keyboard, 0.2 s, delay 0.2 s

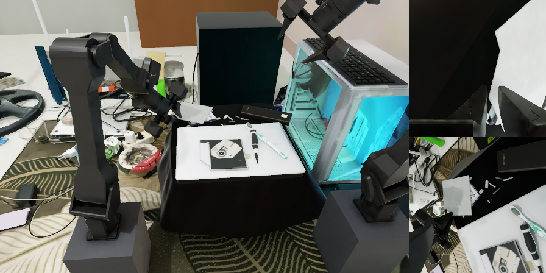R 227 228 678, -43 78 45, 73 59 -34, 86. L -96 492 757, 45 77 46, 54 -64 55, 7. Camera 518, -1 60 80, 100 1 0

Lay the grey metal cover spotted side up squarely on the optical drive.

R> a7 r1 s7 k3 e1 j2 L> d1 r9 w2 x7
